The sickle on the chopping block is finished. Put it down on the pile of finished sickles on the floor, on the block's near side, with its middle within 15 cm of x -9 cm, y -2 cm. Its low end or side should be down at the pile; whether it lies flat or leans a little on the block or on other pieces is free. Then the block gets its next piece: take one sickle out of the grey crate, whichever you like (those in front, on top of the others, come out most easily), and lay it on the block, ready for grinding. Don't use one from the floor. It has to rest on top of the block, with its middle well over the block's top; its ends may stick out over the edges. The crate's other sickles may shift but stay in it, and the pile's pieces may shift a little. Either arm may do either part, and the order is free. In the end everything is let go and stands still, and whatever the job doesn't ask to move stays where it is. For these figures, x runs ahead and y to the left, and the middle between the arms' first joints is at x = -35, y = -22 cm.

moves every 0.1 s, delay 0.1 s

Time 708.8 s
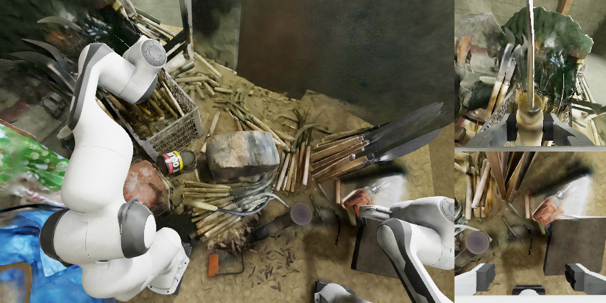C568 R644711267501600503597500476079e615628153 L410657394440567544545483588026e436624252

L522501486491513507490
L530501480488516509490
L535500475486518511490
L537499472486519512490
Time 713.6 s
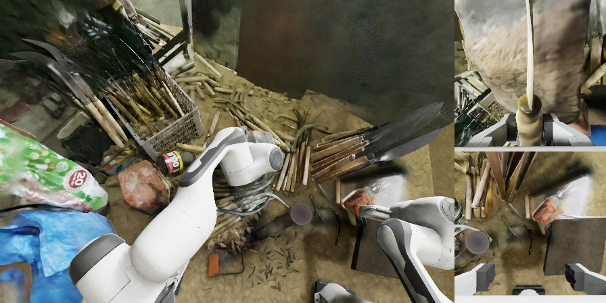C568 R644711267501600503597500476079e615628153 L500705330448577537492539408026e452623227

L509512505
L509509505
L509506505
L508504505
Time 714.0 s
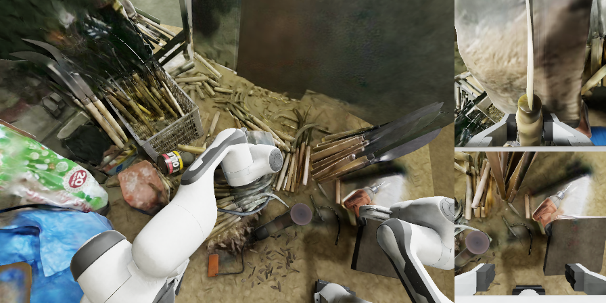C568 R644711267501600503597500476079e615628153 L501707330448577537491539408026e452623228

L508503506
L507503505
L506502504
L505500503
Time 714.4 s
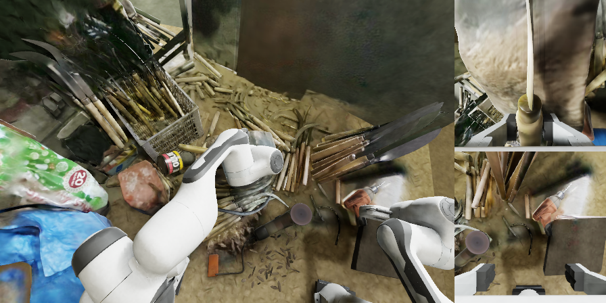C568 R644711267501600503597500476079e615628153 L502708331448576539491541409026e452623230

L503498502
L502498501
hold
L499499499
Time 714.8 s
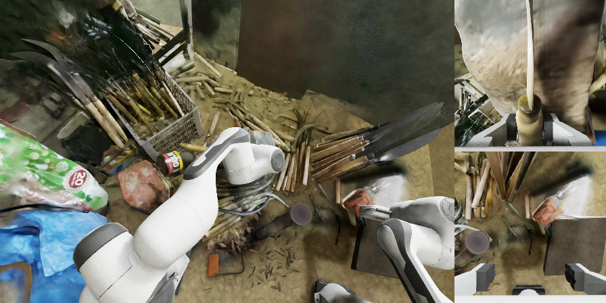C568 R644711267501600503597500476079e615628153 L503708332449577539491541409026e452623232

L498499498
L498499498
L498499498
L499499498
hold
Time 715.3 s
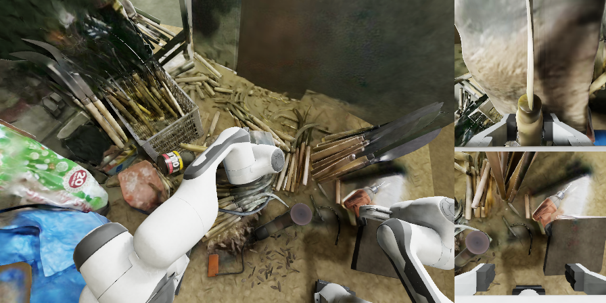C568 R644711267501600503597500476079e615628153 L503708332449576539491540409026e452623232

hold
hold
L499499500500500500519
L499499500500500500519
L499499500500500500518
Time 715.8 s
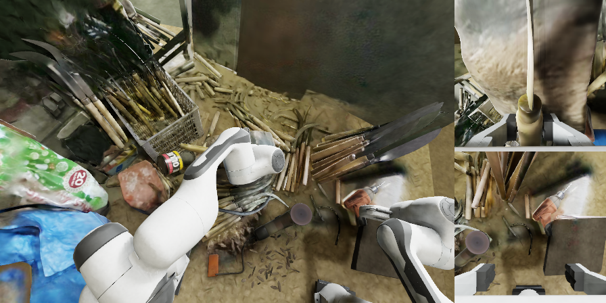C568 R644711267501600503597500476079e615628153 L503708332449576539491540409034e452623232

hold
L498501499
L498501499
L498501499
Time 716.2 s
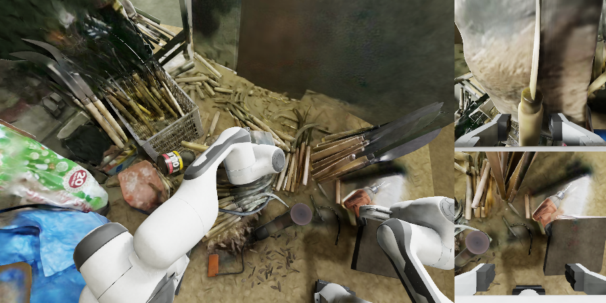C568 R644711267501600503597500476079e615628153 L503708332449576539491541409043e452623231

L498501499
L504489495
L511477490
L514458481
L515443474
L506434468
L496431465
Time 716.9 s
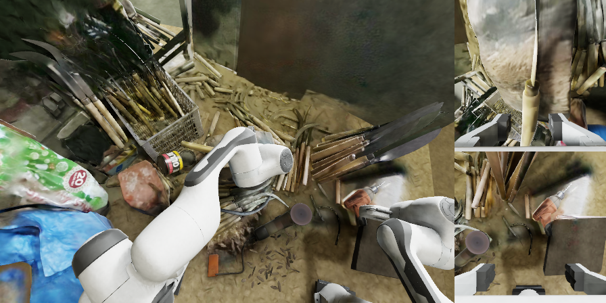C568 R644711267501600503597500476079e615628153 L507698328448576539492540409043e452623227

L487432463
L483435462
L484444466
L487453470
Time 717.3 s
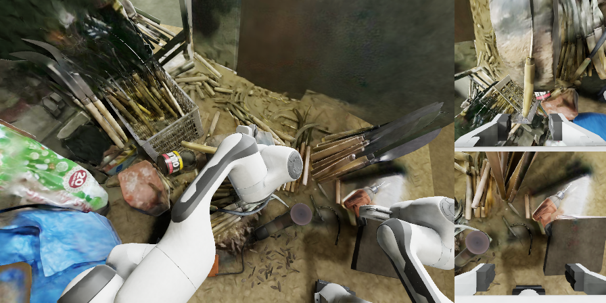C568 R644711267501600503597500476079e615628153 L504677317447575539491541409043e449625211

L492472481
L497487490
L500499496497501499500
L501504499497501499500
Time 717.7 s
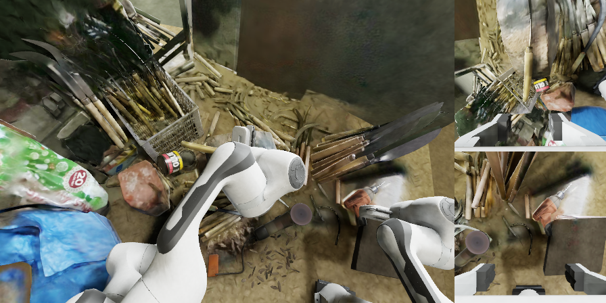C568 R644711267501600503597500476079e615628153 L501667311447575541491543410043e447627202

L501504499497501499500
L501504499497501499500
L501503500497501499500
L500502501
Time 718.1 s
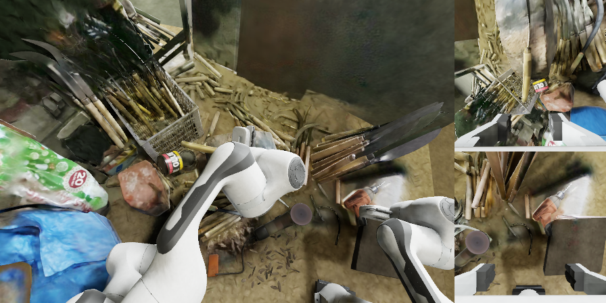C568 R644711267501600503597500476079e615628153 L502667311448576540491542410043e447627202

L500502501
L500501502
hold
hold
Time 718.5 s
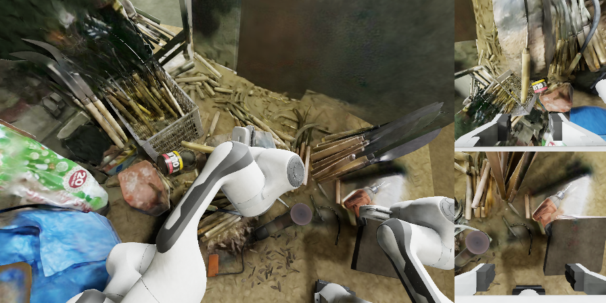C568 R644711267501600503597500476079e615628153 L501668311449576539491540409043e447627202

hold
hold
hold
hold
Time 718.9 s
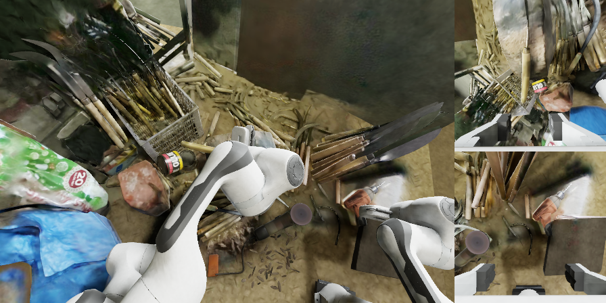C568 R644711267501600503597500476079e615628153 L501668311448576539491540409043e447627202

hold
hold
hold
hold
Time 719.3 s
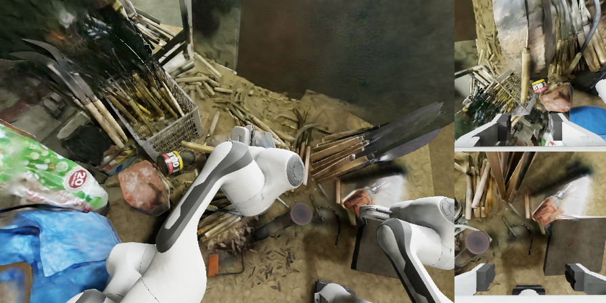C568 R644711267501600503597500476079e615628153 L501668311448576539491540409043e447627203

hold
hold
hold
hold
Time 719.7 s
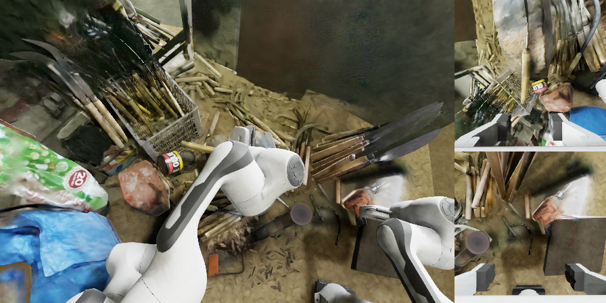C568 R644711267501600503597500476079e615628153 L502668311449576539491540409043e447627203

done
